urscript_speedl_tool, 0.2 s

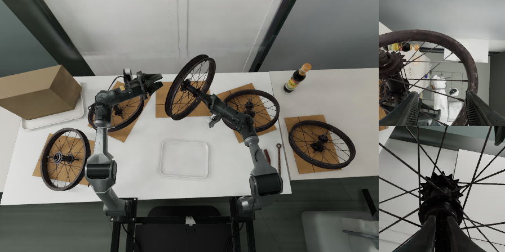R 67 854 453, -77 10 63, -17 -98 -5, 9. L -112 759 473, 89 7 45, 5 -100 6, 45. Camera 1193, 1 94 35, 100 -1 0

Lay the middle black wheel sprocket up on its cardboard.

speedl(in_tool([-0.010, 0.040, 0.012, -0.06, 0.21, -0.05]), a=5) # right
rq_move(255) # right
speedl(in_tool([0.000, 0.000, 0.000, 0.00, 0.00, 0.00]), a=5) # left
rq_move(143) # left
